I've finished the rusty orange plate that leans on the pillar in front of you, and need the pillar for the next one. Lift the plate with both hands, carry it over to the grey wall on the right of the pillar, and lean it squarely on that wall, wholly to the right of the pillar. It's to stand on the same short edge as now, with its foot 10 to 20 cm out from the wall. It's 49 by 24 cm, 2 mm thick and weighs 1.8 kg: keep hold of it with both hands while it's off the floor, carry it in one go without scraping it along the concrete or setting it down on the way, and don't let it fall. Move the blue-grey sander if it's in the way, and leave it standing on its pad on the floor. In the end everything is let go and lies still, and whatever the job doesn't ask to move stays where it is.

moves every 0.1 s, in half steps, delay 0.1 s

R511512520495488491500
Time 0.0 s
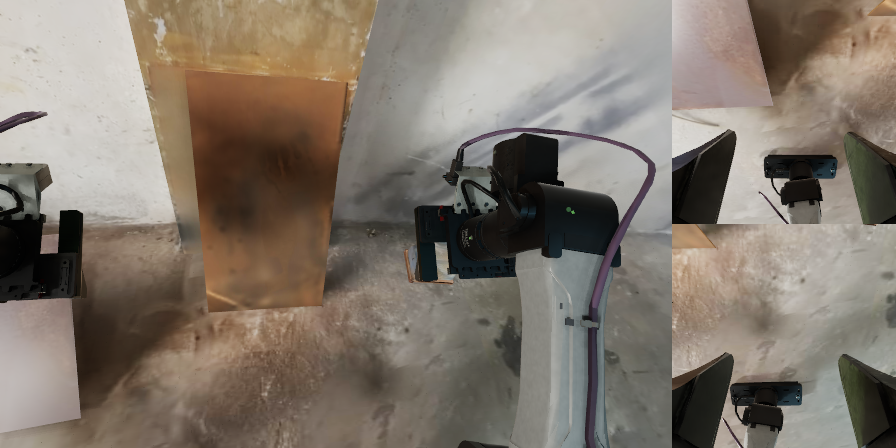C551 R560620327495588547599499513087 L424623308495590544599499514087

R521524540491474480500
R530534558487464471500
R537534569488456465500
R541526568490454464500
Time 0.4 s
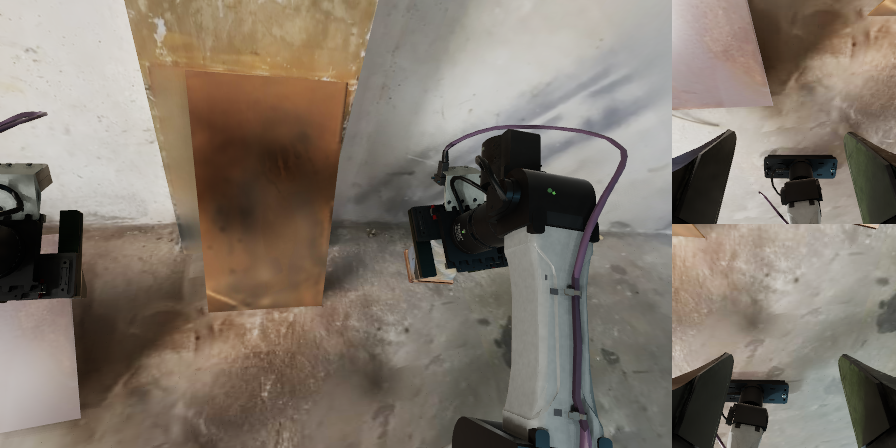C551 R562626332496592540597495523087 L424623308495590544599499514087

R541520568492452462500
R541520568492450462500
R541524568491450460500
R541526568489450459500
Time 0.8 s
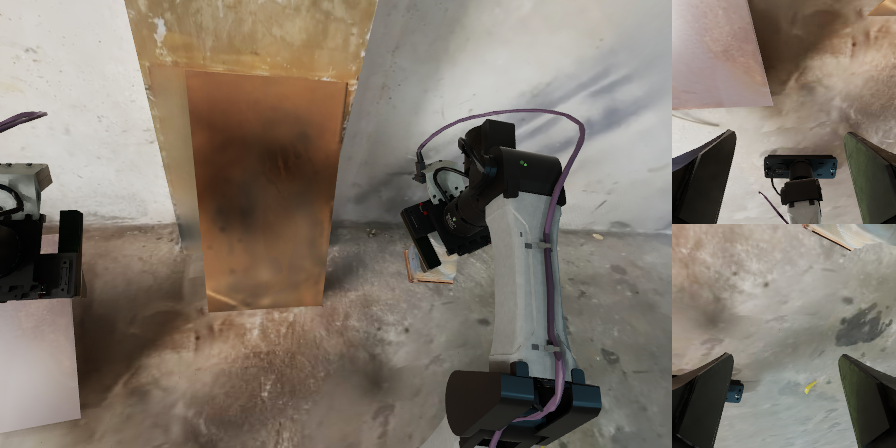C551 R568632342502594533588483544087 L424623308495590544599499514087

R541526568489450459500
R541526570489450459500
R543526568488450461500
R541526570487450459500
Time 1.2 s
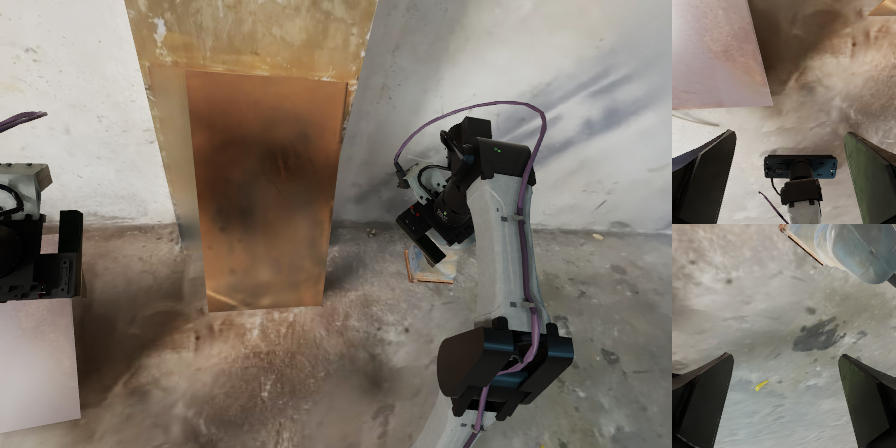C551 R573638352510596528573474564087 L424623308495590544599499514087

R541526570487450459500
R538528572487450459500
R539528570487450459500
R537526567486454461500
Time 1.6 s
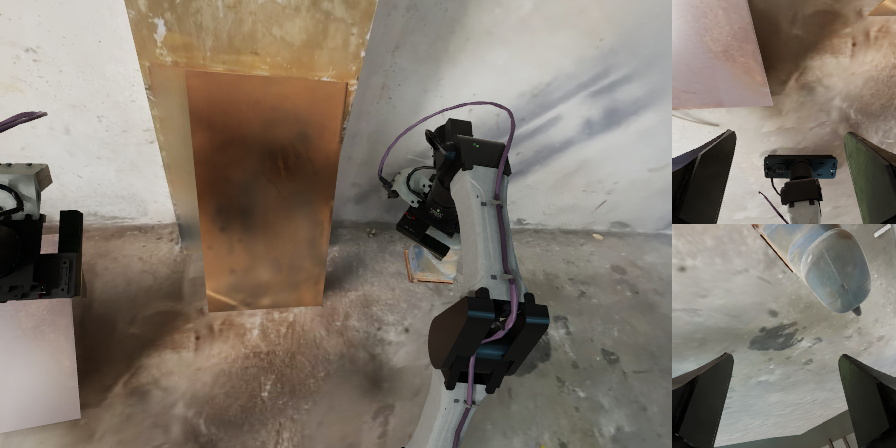C551 R578646363521595524549469582087 L424623308495590544599499514087

R532522562488458465500
R527516555491464470500
R520506538494474477500
R515502531496478479500
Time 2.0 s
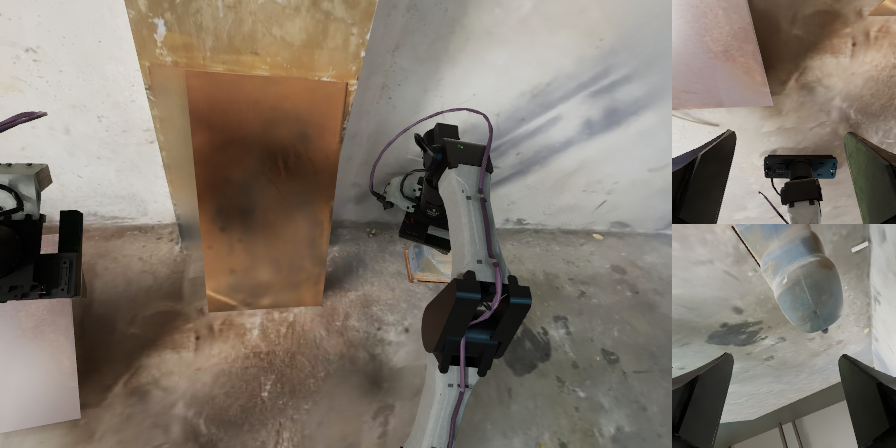C551 R582651370528593523530469590087 L424623308495590544599499514087

R513502529495480481500
R511508528493482483500
R510512526493482483500
R510510524495484485500
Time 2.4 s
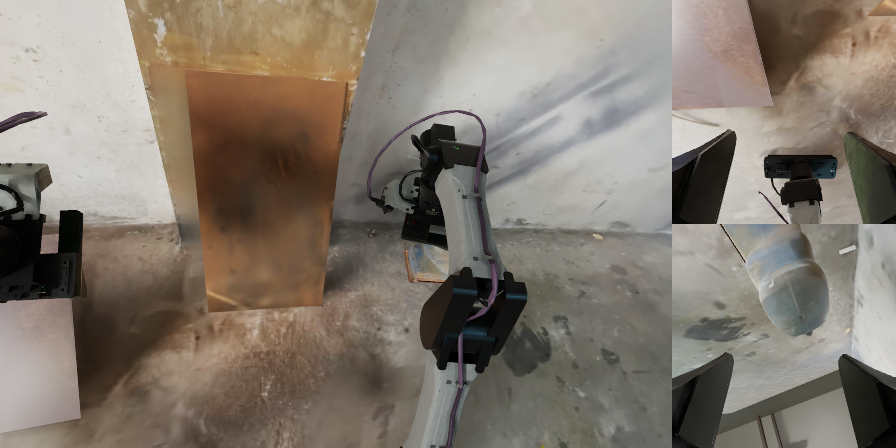C551 R583652373531592523522469592087 L424623308495590544599499514087

R508508522495486485500
R509512520493486484500
R509516518492488486500
R506512513494490489500
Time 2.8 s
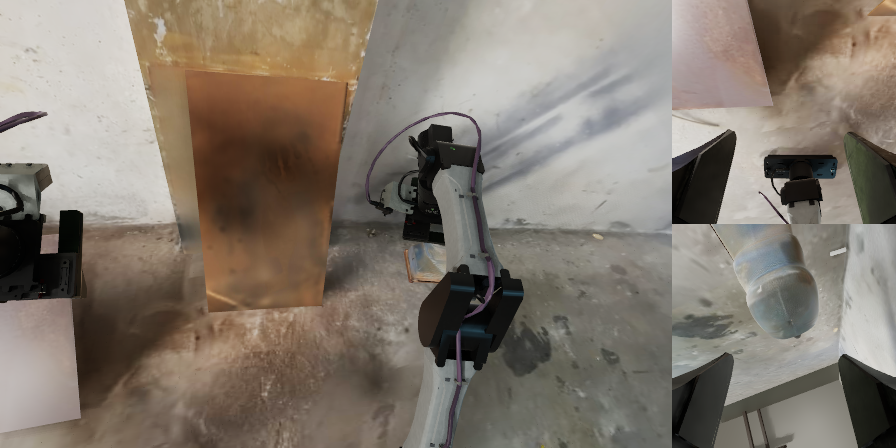C551 R584652376533591525516469594087 L424623308495590544599499514087

R505506509493494491500
R505506505495496491500
R504506503493496491500
R504504501495496493500
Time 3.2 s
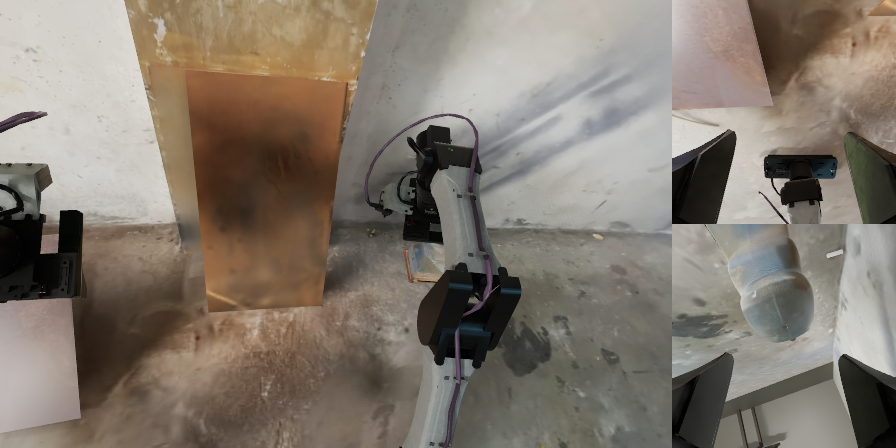C551 R584653377534591525514469594087 L424623308495590544599499514087

R504504501495496493500
R502504500495496493500
R502504500495496493500
R502506498493498493500
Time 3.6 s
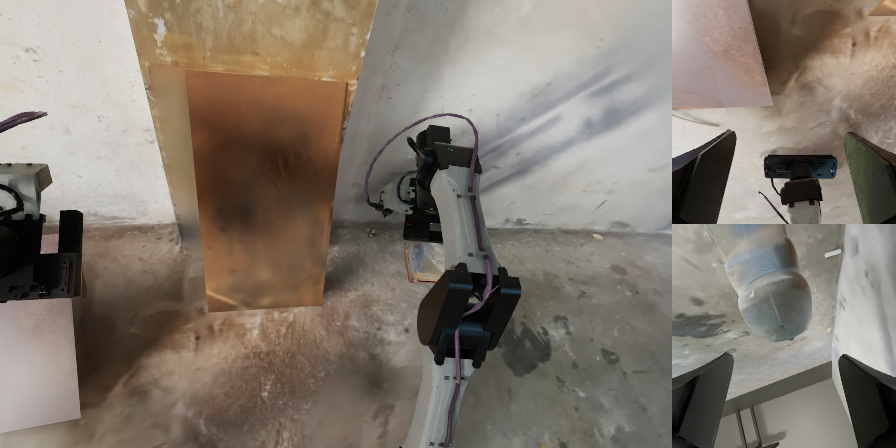C551 R584653377535590526513468594087 L424623308495590544599499514087

R502506498493498493500
R502506498493498493500
R502506498493498495500
R502506498493498495500
R502504498495498495500
R502500498497498495500
R503498496497498495500
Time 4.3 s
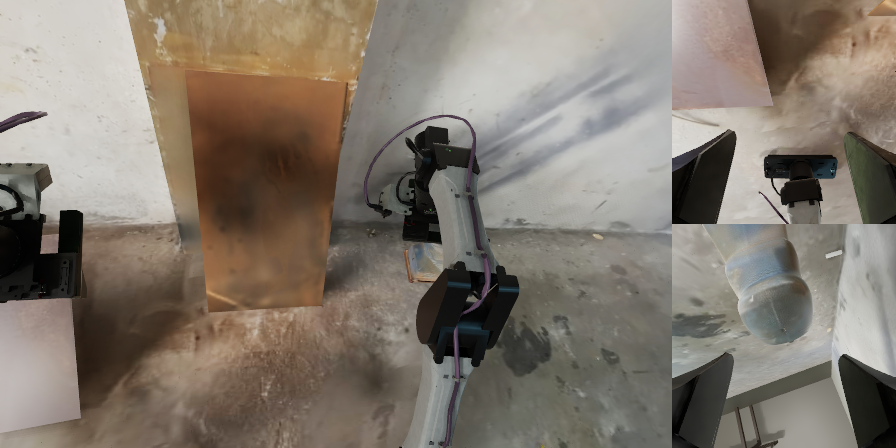C551 R584654378535590525513469594087 L424623308495590544599499514087

R503498496497498495500
R503498496497498495500
R501498496497498495500
R501498496497498495500
R501498496497498495500
R501498496497498495500
R503498496496498497500
R503498496
R503500496
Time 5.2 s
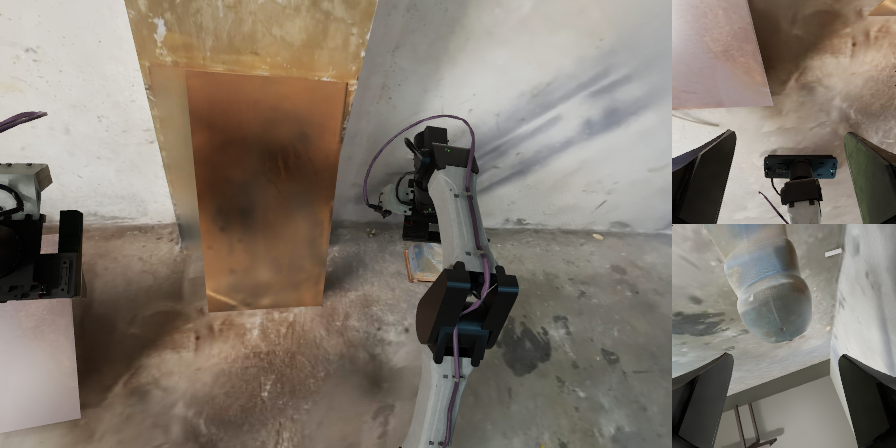C551 R584654378536590525512469594087 L424623308495590544599499514087

R501500496
R507522493490484498500
R514544492482470499500
R519554497482474499500
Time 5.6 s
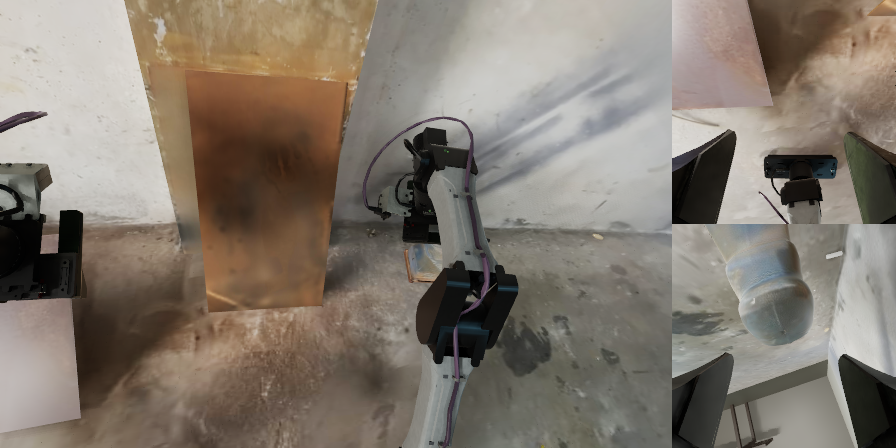C551 R584657377536591522508473596087 L424623308495590544599499514087

R518530511491482503500
R521512520501492504500
R517520517499496504500
R513524517497498506500
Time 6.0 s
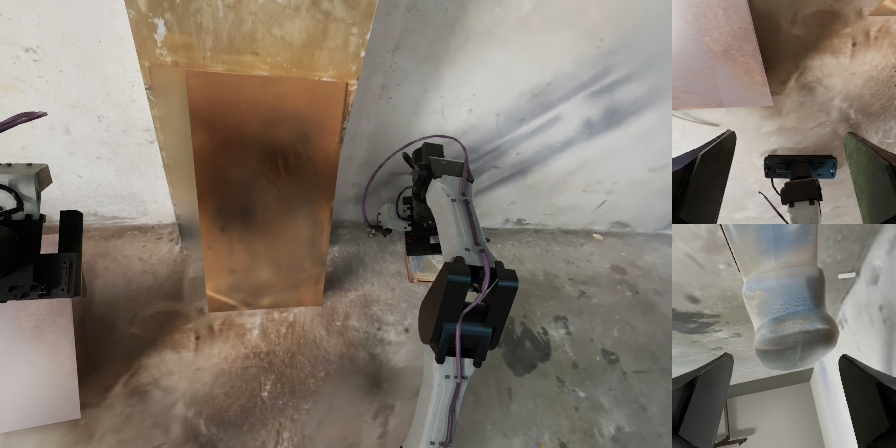C551 R586663377536592518499481598087 L424623308495590544599499514087

R510528514497498506500
R510524512497498506500
R511520508
R511524508
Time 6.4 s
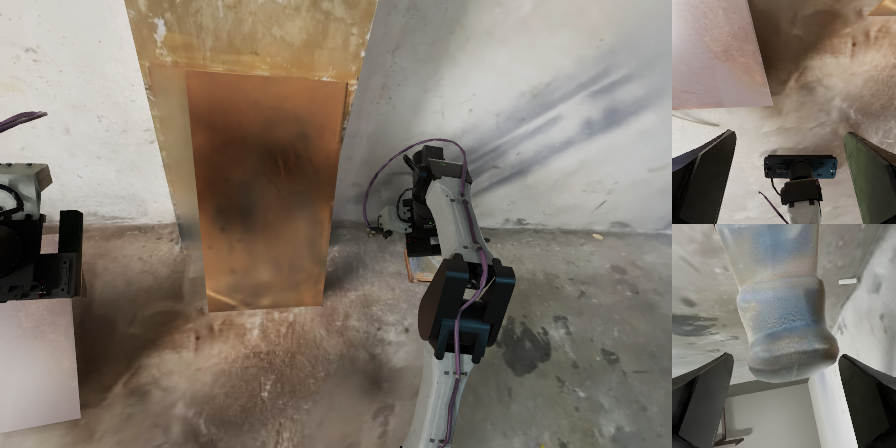C551 R588666378536592517498483598087 L424623308495590544599499514087

R510528510497500506500
R509528508497500506500
R507526505495500505460
R505514505499500506460
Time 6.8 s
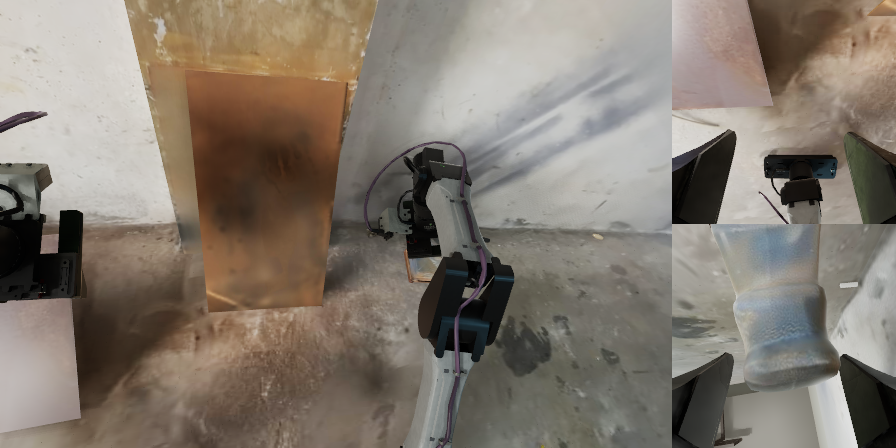C551 R588669379536592515498484599072 L424623308495590544599499514087

R505508505501502506460
R506508501499502506460
R506508501499502506460
R506508501499502506460
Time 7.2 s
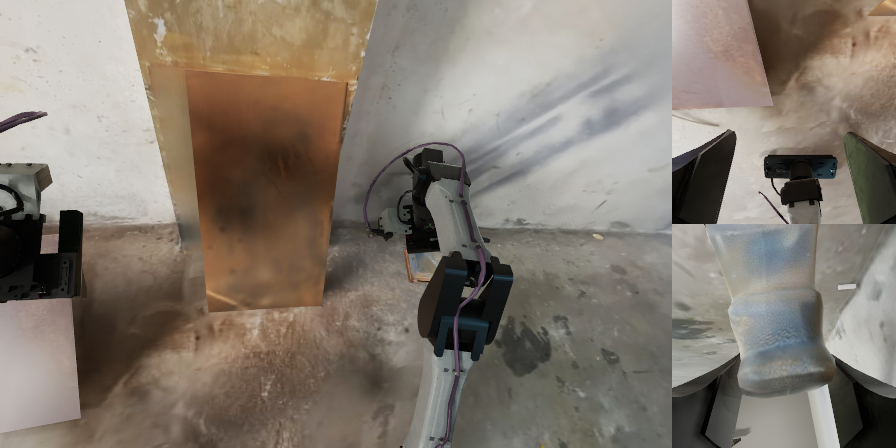C551 R588669379536592516497483599064 L424623308495590544599499514087

R506508501499502506490
R506508501499502506490
R506508501499502506490
R506508501501502506490
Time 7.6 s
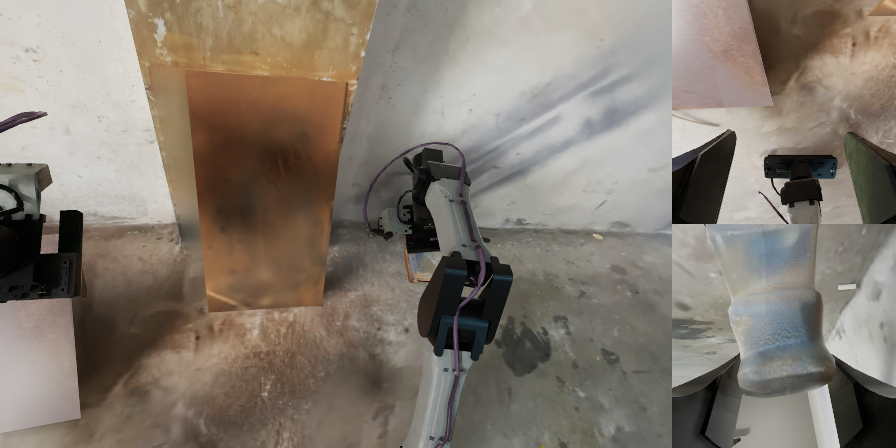C551 R588669379536592516497484599064 L424623308495590544599499514087

R506508501501502506490
R506508501501502506490
R506508499499502506490
R506508499499502506490
R506508499
R506508499
R506508499
R506508499
R506508499
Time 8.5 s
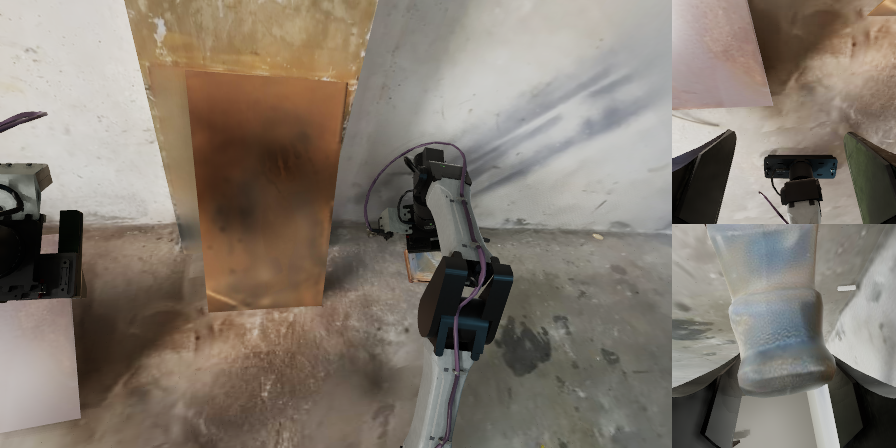C551 R588669379535592516497484599065 L424623308495590544599499514087

R506508499
R506508499
R506508499
R506508499
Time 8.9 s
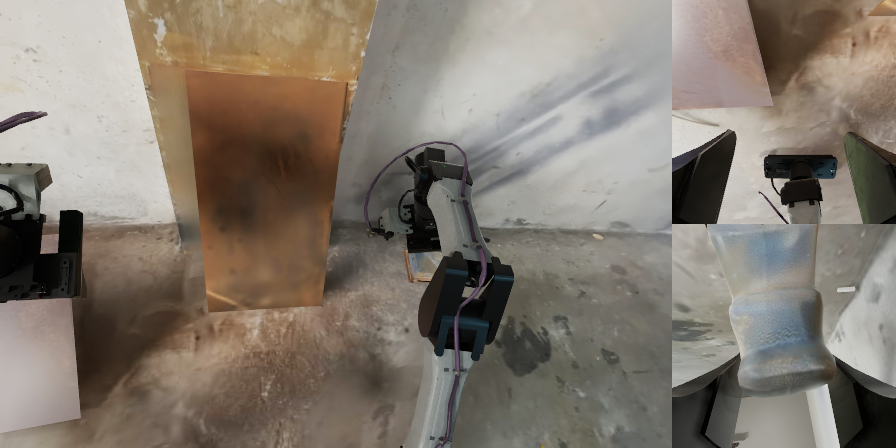C551 R588669379534593516497484599065 L424623308495590544599499514087

R506508499
R506508499
R506508499
R504508499
R513470508509502493490
R519432520521502485490
R524398523527504482490
R528364525534504478490
R526348502532504477490
R520350501533504475490
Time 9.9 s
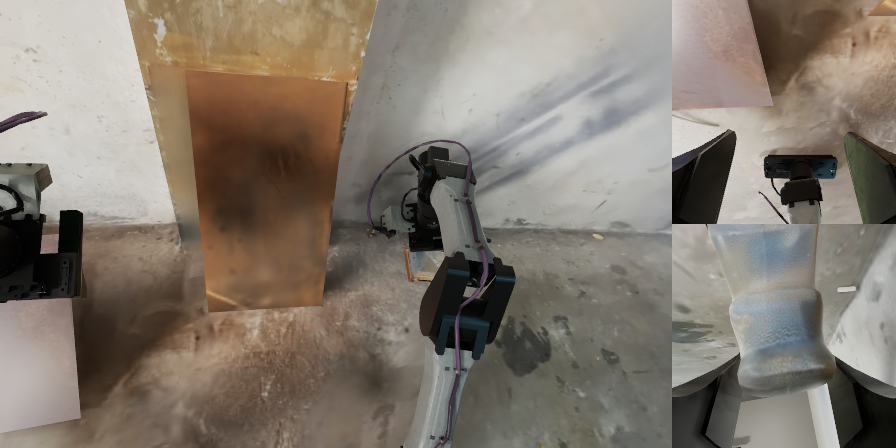C551 R590668380532593516498483599064 L424623308495590544599499514087

R514358500531502475460
R511340482531502475460
R511342482531502475460
R511342482531502475490
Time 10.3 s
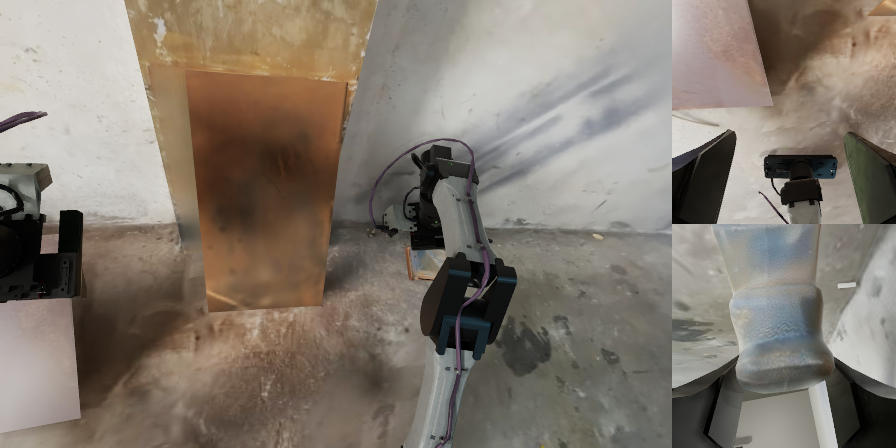C551 R590668379532593516498483599062 L424623308495590544599499514087

R511342484531502475490
R512342488533502475490
R512342488533502475490
R512342488533502475490
R512342488533502473490
R512342488533502473490
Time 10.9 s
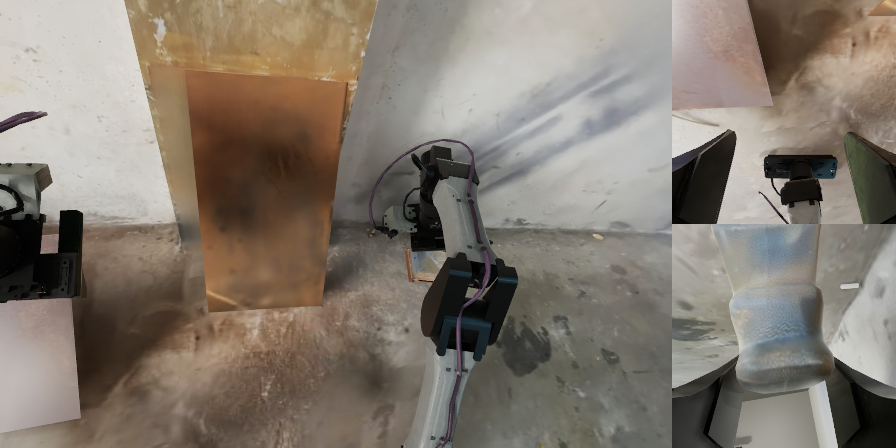C551 R590668379532593516498484599062 L424623308495590544599499514087

R514342490533502473490
R514342492533502473490
R514342492533502473490
R513342494533502473490
R514342492533502473490
R500500500500500500490
hold
R500494500
R500494500
R509464508510502492490
R516434513519502487490
R523406520527504482490
R530378526535504476490
R530380526535504476490
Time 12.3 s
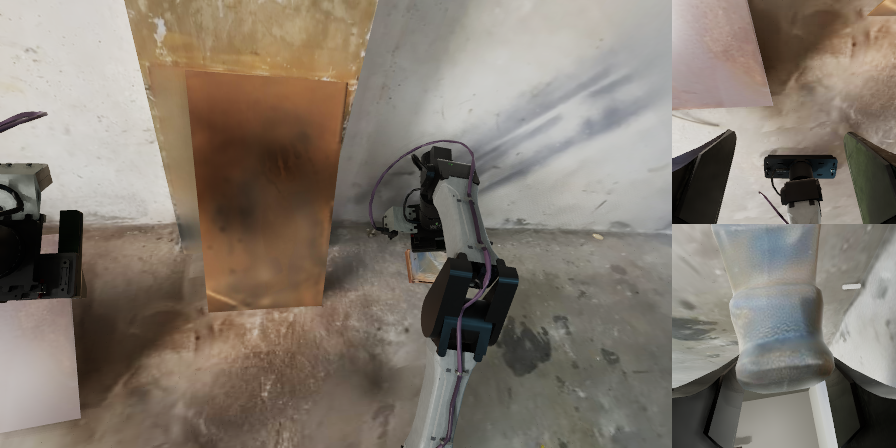C551 R590668378532594515499484599062 L424623308495590544599499514087

R528380525535504476490
R524382525533504475490
R522382526533502475490
R520382526533502473490
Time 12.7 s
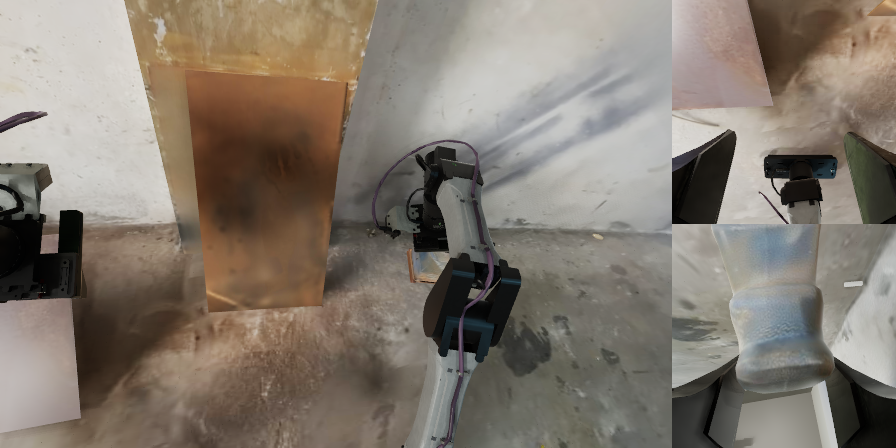C551 R591668378531594515500484599062 L424623308495590544599499514087

R518382527533502473490
R518382527533502473490
R518382527533502473490
R518382527533502473490
R518382527533502473490
R518384525531502475490
R523392518529504475490
R521406510524504478490
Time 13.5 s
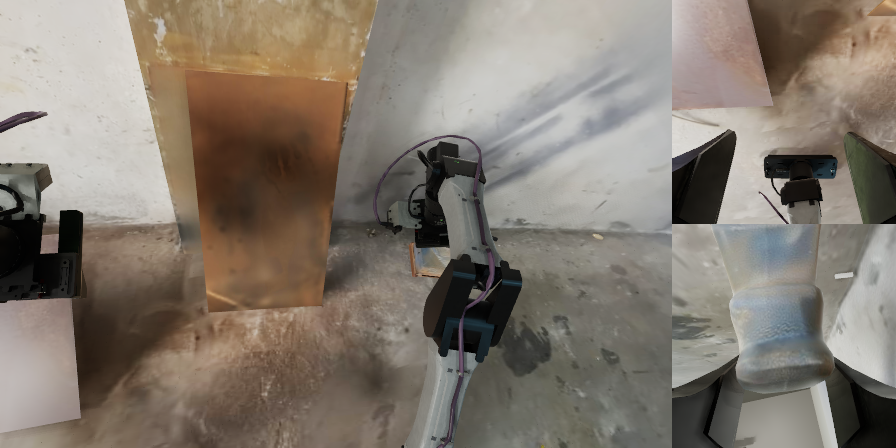C551 R592664380533592520500479598062 L424623308495590544599499514087

R516422501518504479490
R515424496516502480490
R515426496516502480490
R510420467513502482490
R505414438509502481490
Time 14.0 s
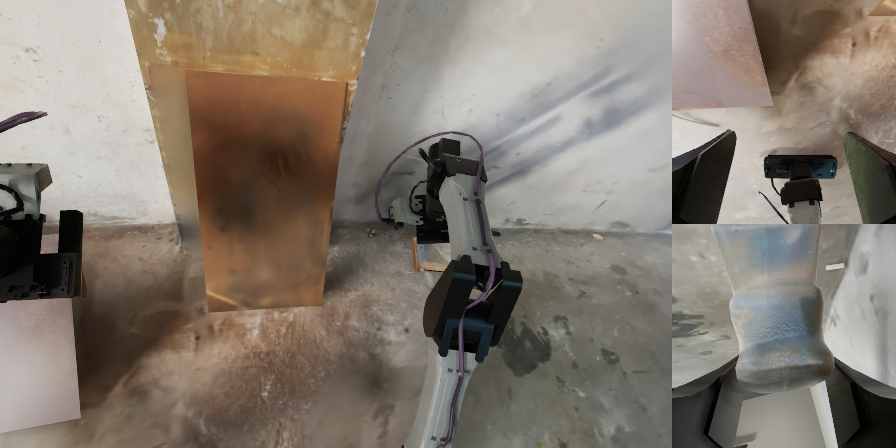C551 R593663381534591522500476597062 L424623308495590544599499514087

R505412436509502481490
R501408423509502481490
R500412419511502482490
R499424402507502483490
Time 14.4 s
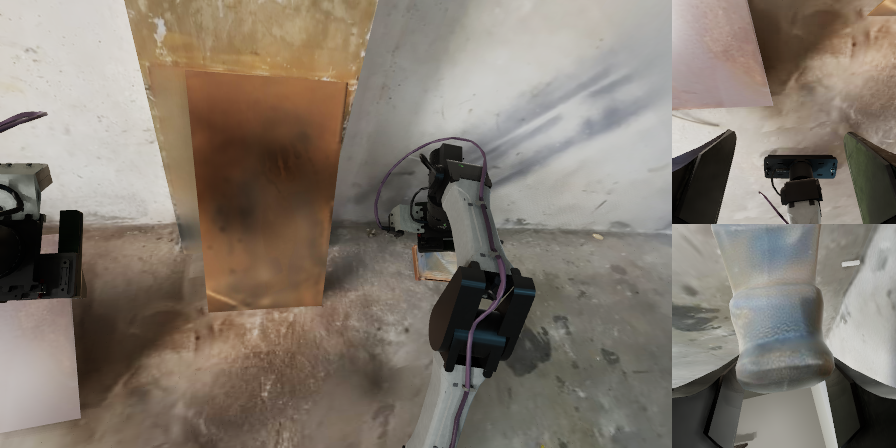C551 R591660373534592521499478598062 L424623308495590544599499514087

R503434423507504483490
R503442425507504483490
R502452421507504483490
R497460402503504484490
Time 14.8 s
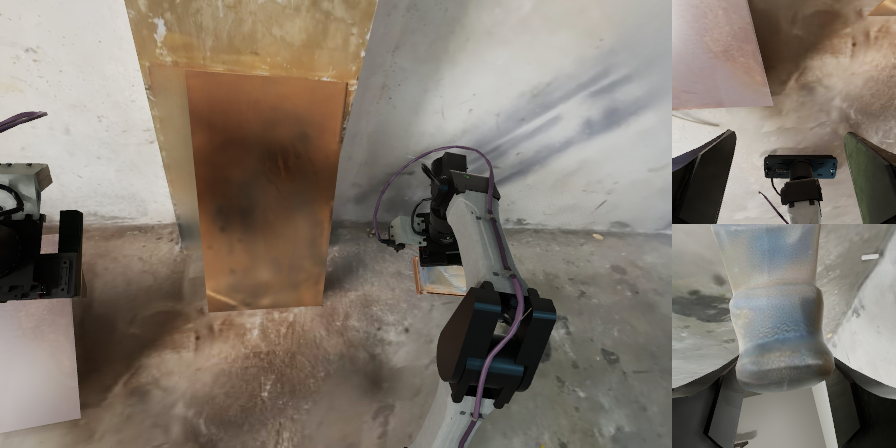C551 R589657361534592520498479598062 L424623308495590544599499514087

R502458417503504484490
R504462419503504484490
R503470415503504484490
R499482398498504486490
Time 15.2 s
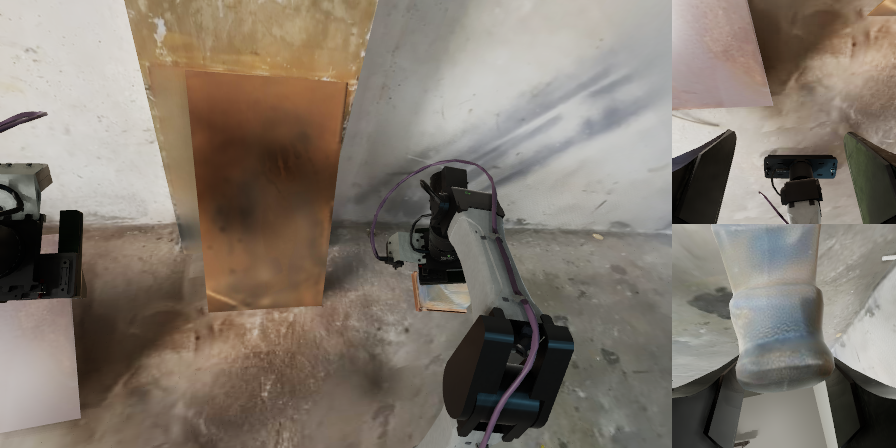C551 R587656351533592519498481598062 L424623308495590544599499514087

R503482415498504486490
R506498422498504486490
R505516424498504486490
R504522428496504485490
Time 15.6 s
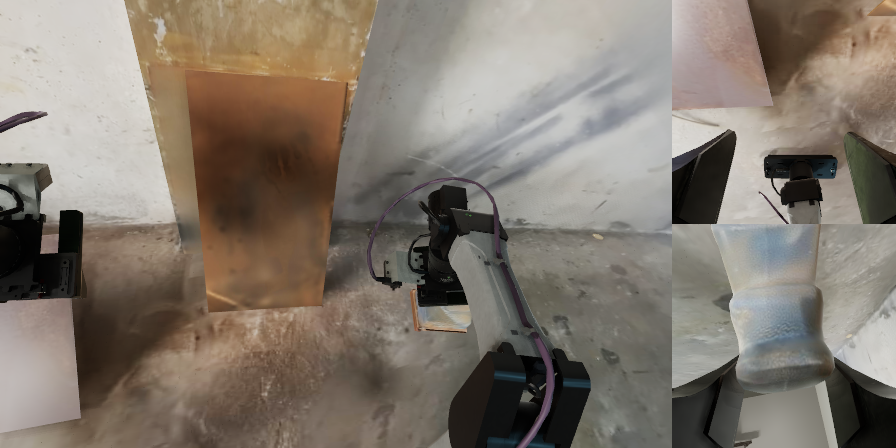C551 R585657340533593518498482598062 L424623308495590544599499514087

R504530444494502487490
R506530467496502487490
R510518479500502488490
R506518479499502492490
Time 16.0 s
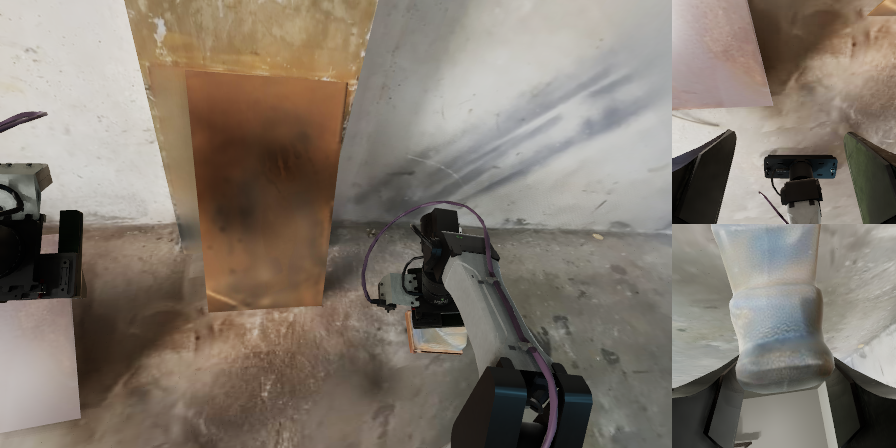C551 R584664333532594513498487599062 L424623308495590544599499514087

R504518474495502493490
R501522470490502496490
R500524464489502496490
R502520466489502496490
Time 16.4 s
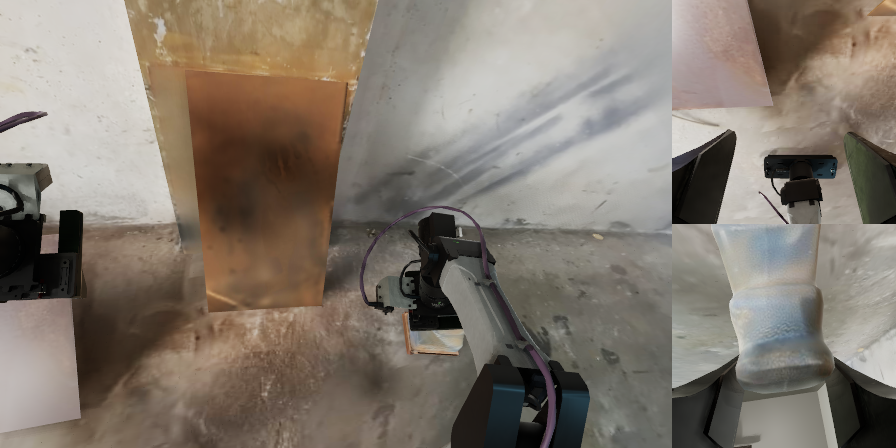C551 R583667334531594514498486599062 L424623308495590544599499514087

R501522462487502496490
R499528459484502497490
R497532457482502499490
R494536452480502501490
R492540450480502501490
R494540450480502501526
R494540450480502501526
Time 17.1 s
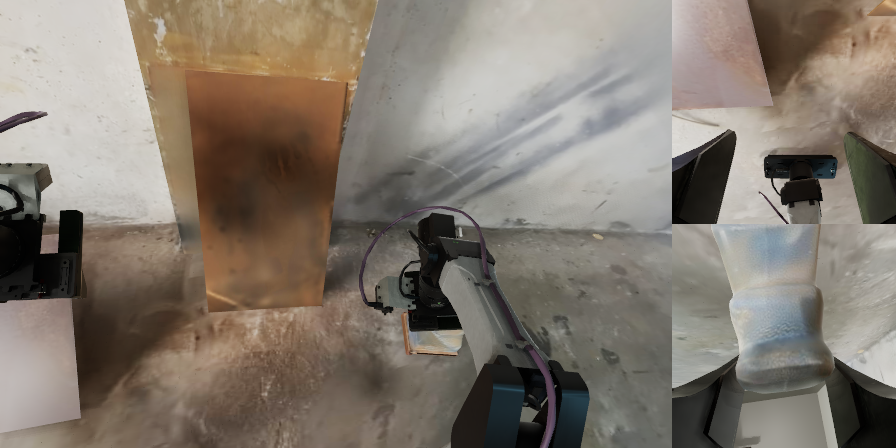C551 R583667334531594514498486599063 L424623308495590544599499514087

R494538450479502502524
R491544446475502504500
R490548443475502506500
R488548443475502506500
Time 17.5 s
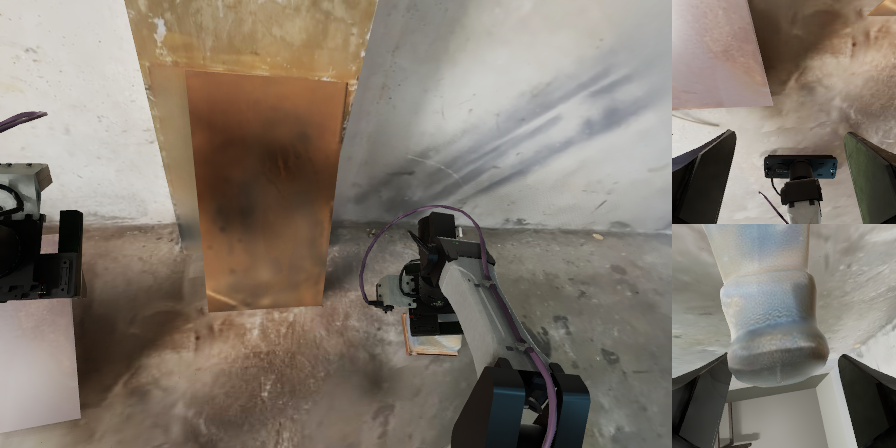C551 R583666335533593516498484599087 L424623308495590544599499514087

R488548443473502505500
R488548441473502505500
R490548441473502505500
R490548441473502505500
R488548441473502505500
R488548441473502505500
R488548441472502507500
R488548441472502507500
R488548441472502507500
R486548443472500507500
R486548443472500507500
R487546447475500506500
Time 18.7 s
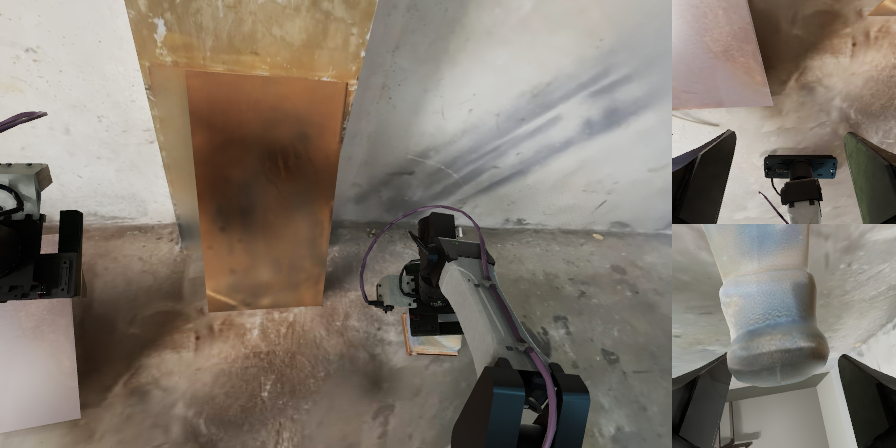C551 R583666334533593516498484599087 L424623308495590544599499514087

R489544447475502506500
R489544447477502506500
R489544449477502506500
R489544449477500506500
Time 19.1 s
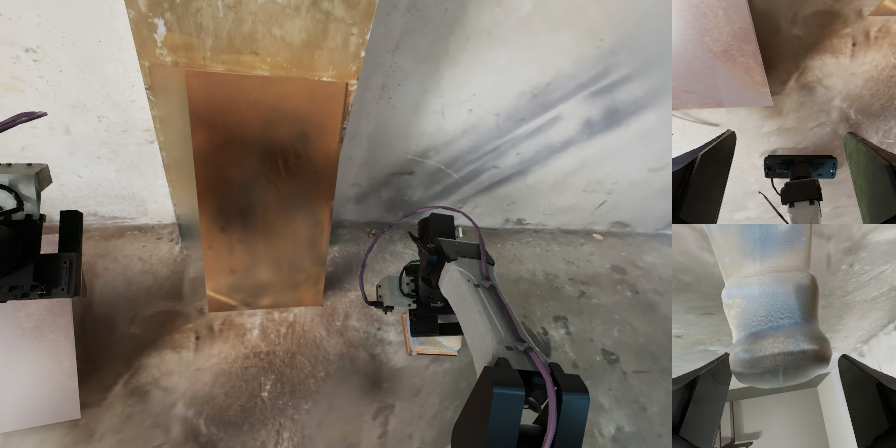C551 R583667334533593515498484599087 L424623308495590544599499514087

R488542451477500506500
R488542451477500506500
R488540451477500506500
R488540451477500506500
R488540451477500506500
R488540451477500506500
R488540451477500506500
R489534458479500506500
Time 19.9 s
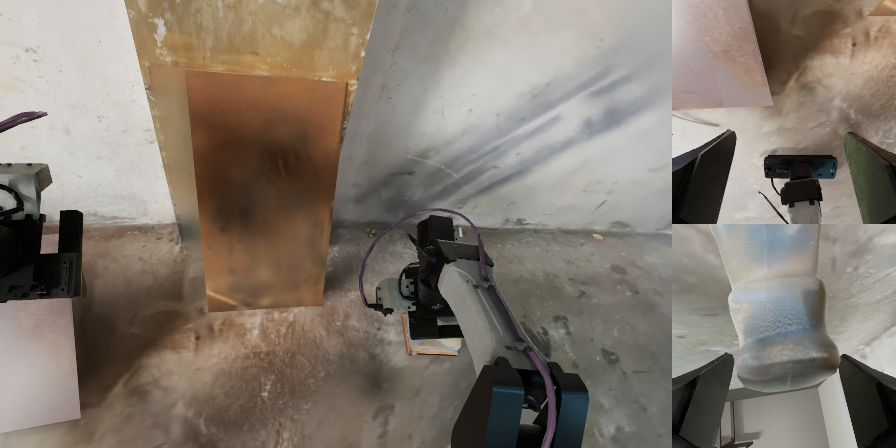C551 R583668333533593513498486599087 L424623308495590544599499514087

R490524466483500505500
R492518476487500504500
R492516476487500504500
R489488484487500506500 L507502507504502499500
R485458491487500504500 L512504514511504498500
R484430497489500504500 L517504519515506496500
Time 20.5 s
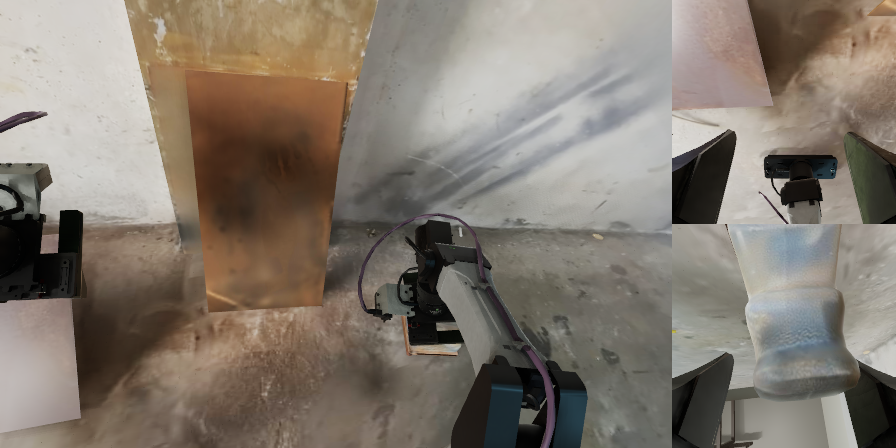C551 R583668331532594510499490599087 L423624309495590544599499514087

R486440500489500504500 L517500517515506495500
R489454494493506519500 L526490523525508494500
R486462487492510533500 L533488530532508493500
R479456492498512544500 L541490535534510492500
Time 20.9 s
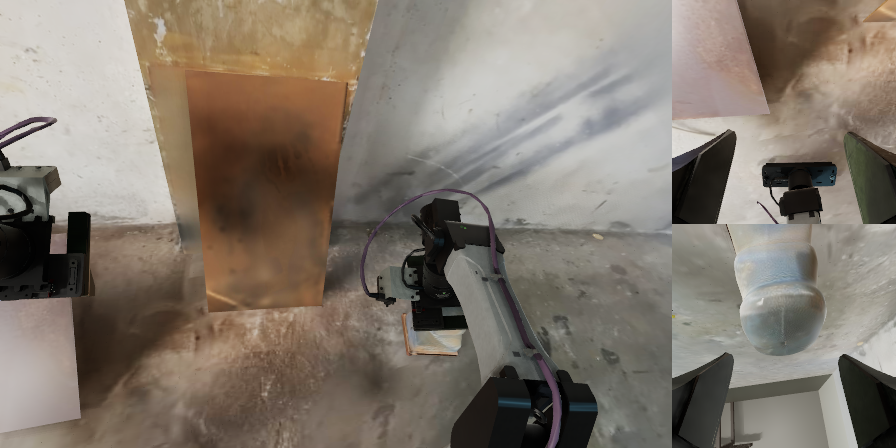C551 R581657333529595513499487599087 L425626311497588547599497512087

R474452498503514551500 L541488542536510490500
R460458499503514555500 L541486546539510488495
R447464501502514557500 L540486548541510489495
R438470505502514559495 L540484550541512487495
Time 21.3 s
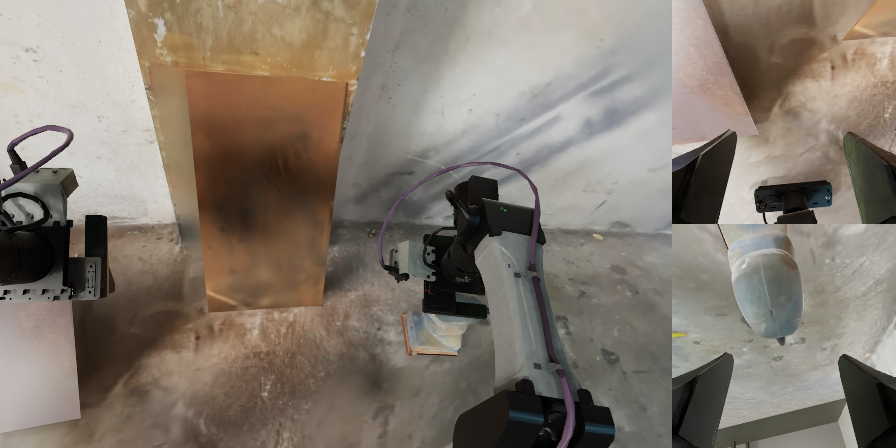C551 R579646334511598519510480598087 L430629315503582557600492506085

R434472507504514560495 L540480550543512487500
R429476512506514560495 L540478552543512487500
R426476516506516560500 L542478550542512489500
R421478521507516562500 L544474550542512489500
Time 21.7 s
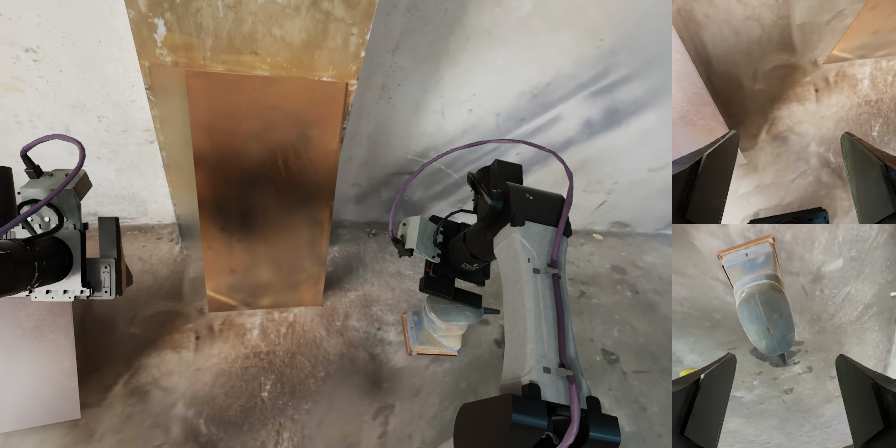C551 R572640336489596525521478595082 L434631320509574567599487500082

R423480525507516562500 L542472550542512489500
R420482527509516563500 L540470550545512488500
R421478535514516561500 L540470550545512488500
R420476539518518562500 L542468550545512488495
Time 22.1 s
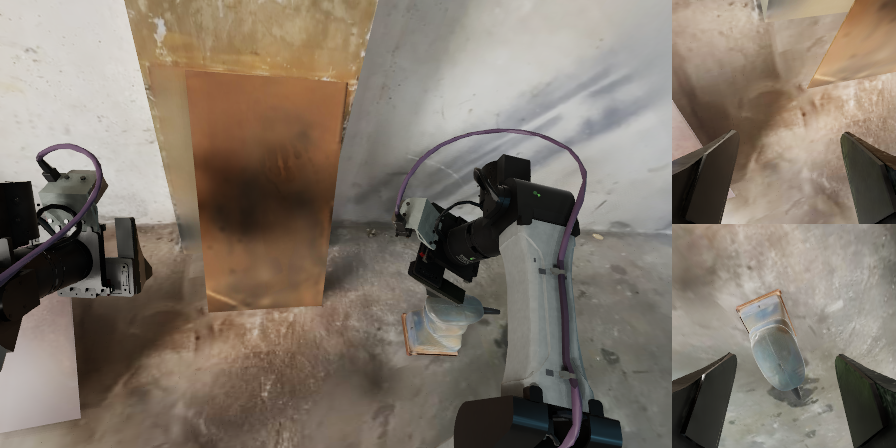C551 R562637337467590530534482592082 L439633326515564575598484494082

R419476543520518560500 L542464550545514488495
R417472544524518561494 L542462550547514488495
R416464548528516560494 L540462548547514488500
R416464552530516560495 L542460548547514488500
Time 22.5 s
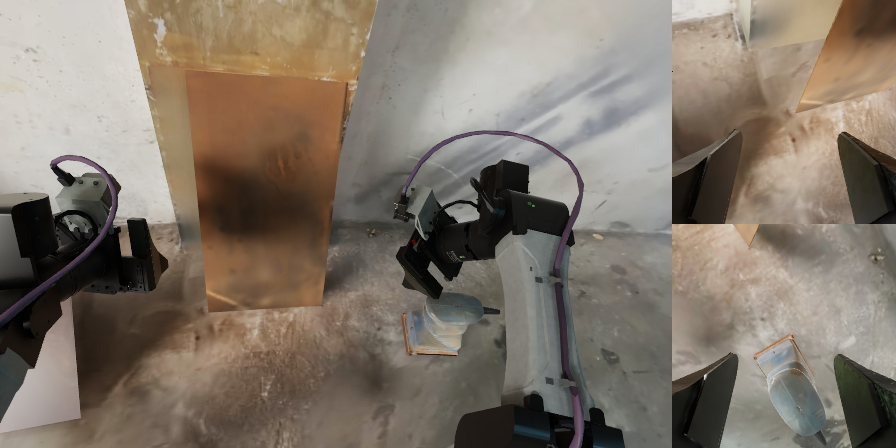C551 R553637340450578538548488587078 L444635332522553582597480487077

R415462556530514560500 L542456548547514488500
R417460559532514560500 L541454546547514488500
R418456561532514558500 L541454546547514488500
R420454561534514559500 L539458545547514488500
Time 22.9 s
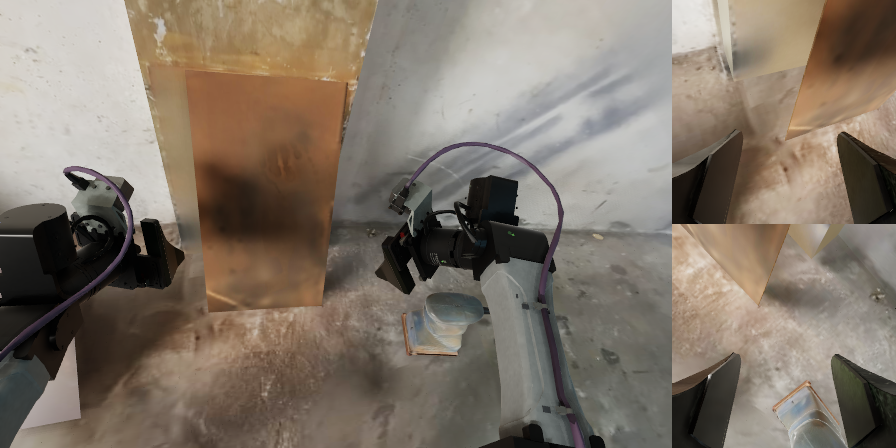C551 R542638343438561550560496580075 L449636337528540587595478479076

R420448561536514559500 L541460546546514490500
R424446562537514557500 L538466547544514489500
R426440562539514557500 L538468547542514489500
R448434552535508543500 L529466533534512490500
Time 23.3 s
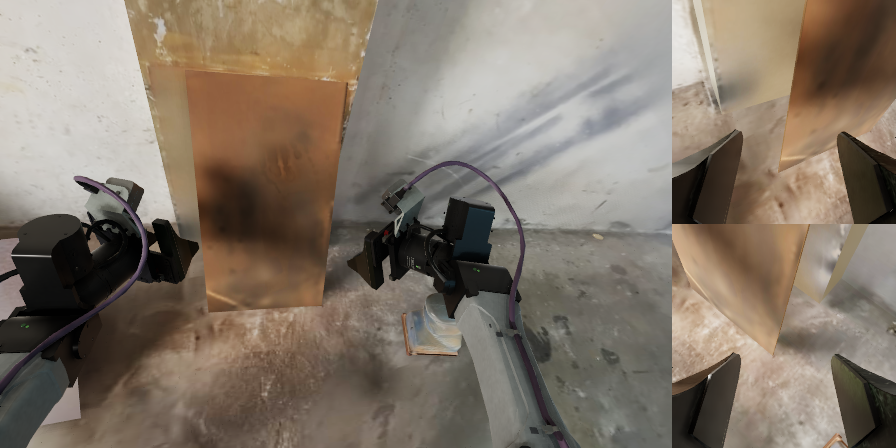C551 R530640349431538561568508572075 L454637344534524591593478470076

R455434549536510539500 L527462529534510492500
R461432548537512535500 L526462525534510492500
R458448541533510534500 L528470525530512491500
R474450534528508525500 L521476518524510492500
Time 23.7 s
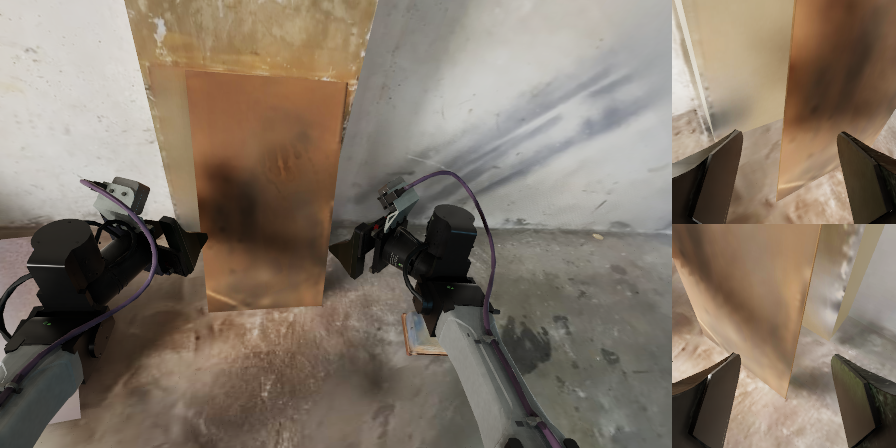C551 R523638353429524566570514570075 L456636348537514592592479466076

R482452535528510523500 L520474514521508494500
R486462536525510521500 L520474512521508494500
R482476531521508518500 L520478512521508496500
R484480532519506518500 L519484509517508495500
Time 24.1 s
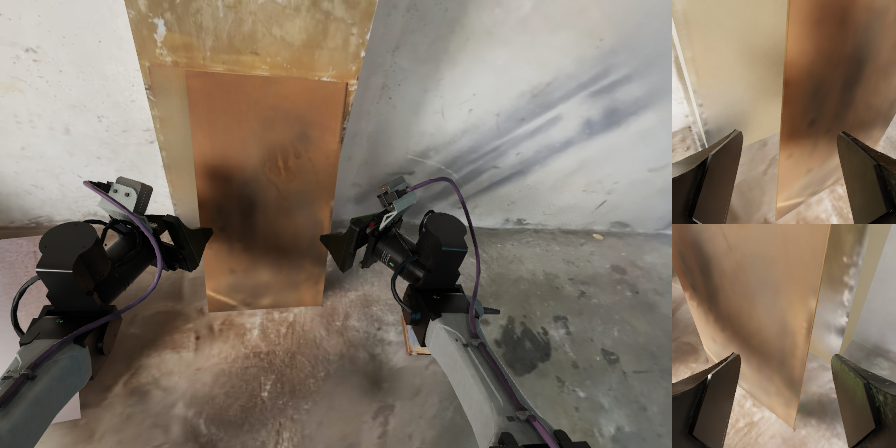C551 R520635356430511571571517568075 L458635351539507592590480463076

R487478530519506518500 L517484507517508495500
R485478528519506518500 L517482507517508495500
R485478526518506515500 L517484507517508495500
R490478521516506511500 L516486503513508496500
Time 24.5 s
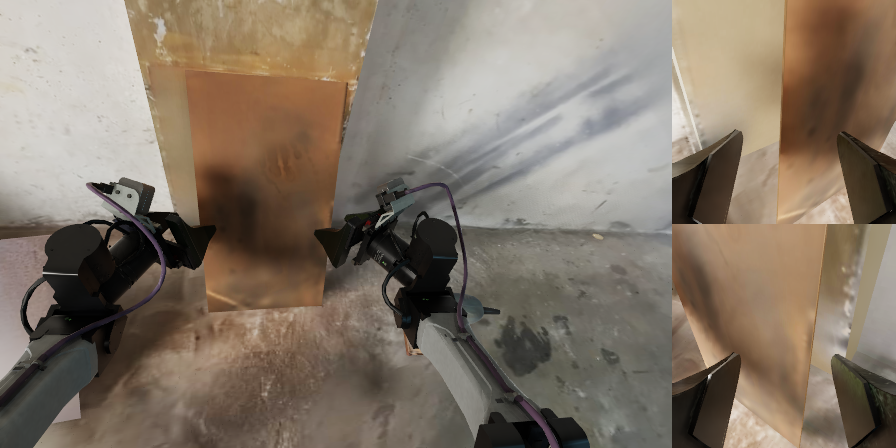C551 R517635358431504572571520567075 L459635353541502591590480460076

R497480518515504507500 L514484500511506496500
R500482514513504504500 L513484498509506497500
R500486512512502502500 L511486496509506497500
R500490512512502502500 L511488496507506497500
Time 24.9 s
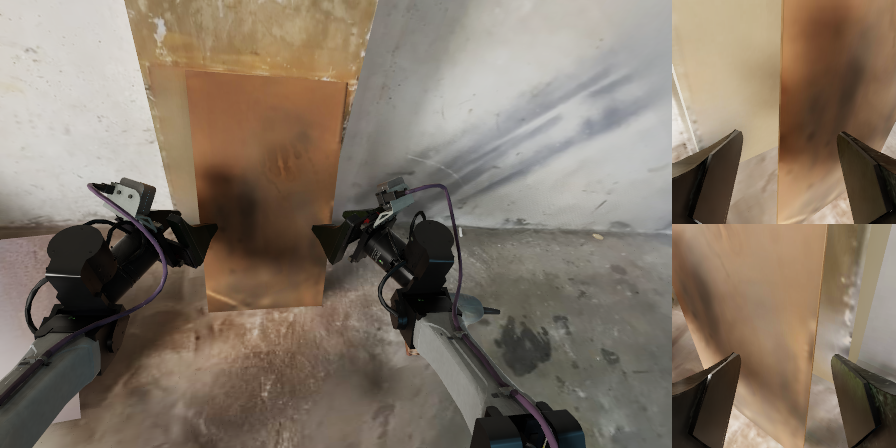C551 R517634359432501573572521566075 L459635353541501591589481460076

R498490510510502502500 L511488498507504497500
R498492510510502502500 L509490497507504497500
R498492510510502502500 L509488497507504497500
R498492510510500502500 L509490497507504497500
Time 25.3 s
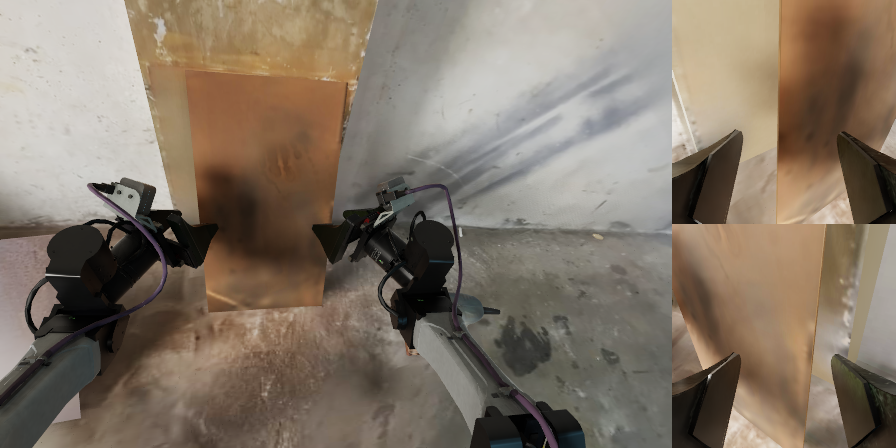C551 R517633359432501574572521566075 L459634353542500591589481459076

R498492510510500502500 L509490497507504497500
R498490510510500502500 L509490497507504497500
R498492510510500502500 L509490497507504497500
R498490510510500502500 L509492497506504499500
R498492510510500502500 L509492497504504499500
R498490510510500502500 L509492497504504499500
R498490510510500502500 L509492497504504499500
R498490510512500500500 L509492497504504499500
R498492510512500500500 L509492497504504499500
R498492510512500500500 L509492497504504499500
